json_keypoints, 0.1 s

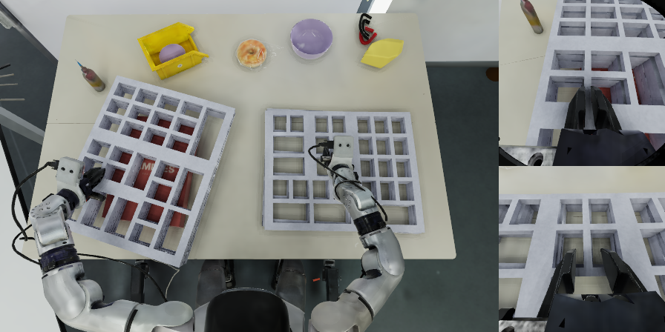R 428 -226 40, 78 -1 -63, -1 -100 0, 34. L 336 389 119, 73 -24 -64, -29 -96 3, 8. Camera 149 2 880, 26 1 -97, 1 -100 -1
{"right": {"points": [334.8, -224.4, 115.9, 428.3, -198.6, 40.2, 427.5, -253.0, 40.3]}, "left": {"points": [248.7, 418.1, 196.2, 332.3, 376.0, 119.8, 340.4, 402.8, 119.0]}}

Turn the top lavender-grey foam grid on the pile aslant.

{"right": {"points": [334.7, -224.3, 115.9, 428.4, -198.4, 40.3, 427.5, -253.3, 40.3]}, "left": {"points": [248.4, 419.2, 199.7, 334.6, 381.4, 124.5, 340.4, 400.6, 124.2]}}
